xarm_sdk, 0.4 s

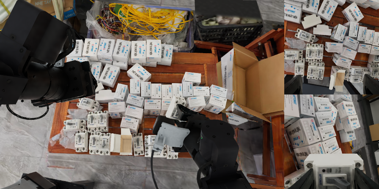R 268 -105 163, 72 42 -55, 67 -18 72, 45. L 257 135 287, 36 -10 -93, 30 -93 22, 72. Camera 103 -36 703, 36 6 -93, 17 -99 0
right.set_servo_cartesian([267.6, -105.2, 162.8, 127.4, -24.2, 103.1])
right.set_gripper_position(390)
left.set_servo_cartesian([257.1, 135.3, 287.2, 166.4, -17.8, 22.4])
left.set_gripper_position(619)

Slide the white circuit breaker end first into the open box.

right.set_servo_cartesian([249.2, -67.9, 169.2, 117.3, -12.5, 124.1])
right.set_gripper_position(257)
left.set_servo_cartesian([249.7, 72.9, 263.9, 161.9, -8.7, 37.9])
left.set_gripper_position(499)
